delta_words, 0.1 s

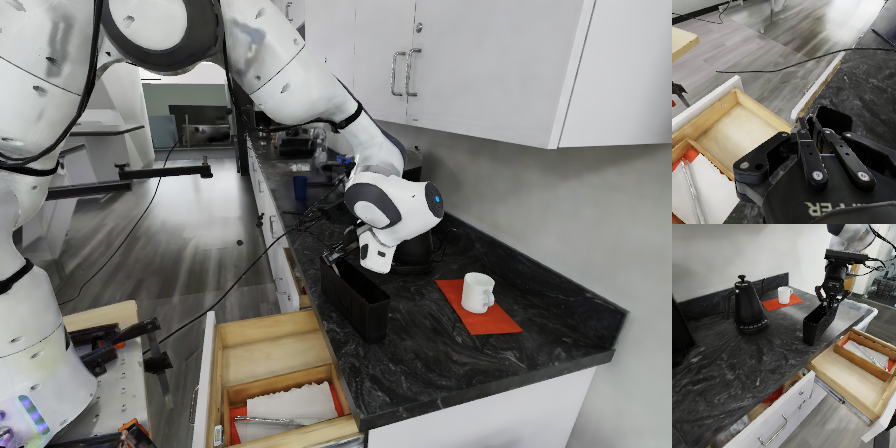R -18 384 738, -58 63 53, 62 -9 78, 12. Camera 525, 0 37 93, 100 -1 0

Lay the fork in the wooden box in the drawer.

R left 8 up 34 near 1 tipaway 0 close 12
